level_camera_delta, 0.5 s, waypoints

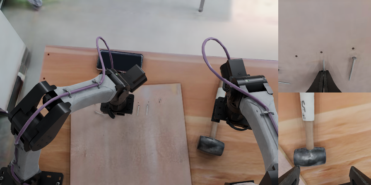R 274 916 242, 14 99 -5, 95 -14 -26, 60. L -70 1038 309, -1 100 -1, 100 1 -10, 0. Camera 1064, 0 94 34, 100 0 0

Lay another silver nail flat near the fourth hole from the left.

R500500500500500500501 L493514494496500505515
